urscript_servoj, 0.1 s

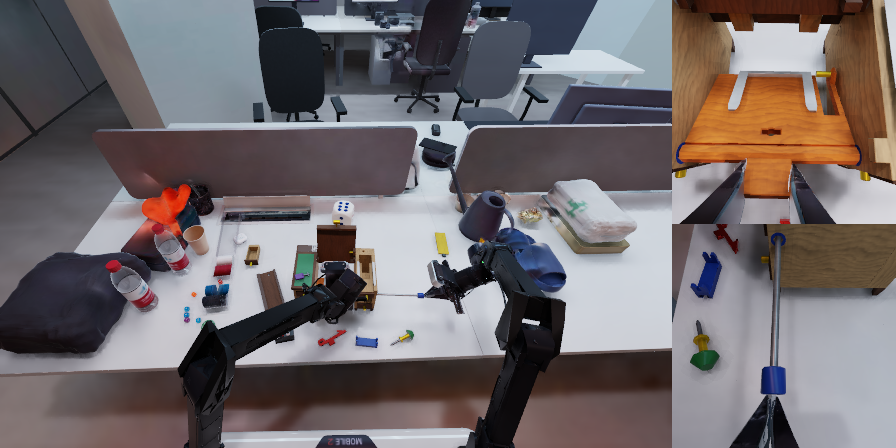R joints -13 118 94 -75 -45 -105, 385 -264 98, 3 71 -70, 100 -4 0, 0. L joints -46 109 85 -34 -28 -37, 380 17 108, 62 -2 -79, -3 -100 0, 30. Camera -57 29 865, 69 -2 -72, -2 -100 1
servoj([-0.2215, 2.0621, 1.6493, -1.3074, -0.7799, -1.8249]) # right
rq_move(255) # right
servoj([-0.8081, 1.9076, 1.4816, -0.5998, -0.4842, -0.6428]) # left
rq_move(169) # left

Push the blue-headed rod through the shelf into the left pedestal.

servoj([-0.2295, 2.0593, 1.6477, -1.3045, -0.7781, -1.8180]) # right
rq_move(212) # left
